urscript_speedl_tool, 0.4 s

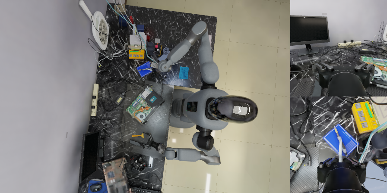R 73 1344 357, -25 96 15, 29 -8 95, 12. L -44 1290 -284, -88 27 40, 41 0 91, 102. Camera 1419, 0 100 7, 100 0 0

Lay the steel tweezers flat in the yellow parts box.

speedl(in_tool([0.121, 0.054, 0.013, -0.19, -0.01, -0.28]), a=5) # right
rq_move(243) # right
speedl(in_tool([0.000, 0.000, 0.000, 0.00, 0.00, 0.00]), a=5) # left
rq_move(0) # left
